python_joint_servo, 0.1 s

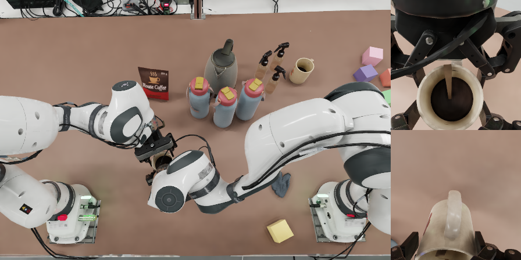R joints 61 30 28 -107 -57 132 -79, 113 141 124, 42 16 -89, -40 92 -2, 79. L joints -33 -7 -26 -152 -41 135 130, 143 154 129, -38 -18 -91, -40 91 -1, 79. Camera -89 8 1036, 36 2 -93, -1 -100 -2
right.servo_j([1.057, 0.515, 0.494, -1.873, -0.993, 2.306, -1.371])
right.gripper.move(0.079)
left.servo_j([-0.569, -0.126, -0.458, -2.645, -0.723, 2.348, 2.269])
left.gripper.move(0.079)

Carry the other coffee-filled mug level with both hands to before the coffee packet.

right.servo_j([0.994, 0.528, 0.482, -1.833, -0.962, 2.344, -1.448])
right.gripper.move(0.039)
left.servo_j([-0.513, -0.065, -0.409, -2.554, -0.629, 2.269, 2.286])
left.gripper.move(0.040)
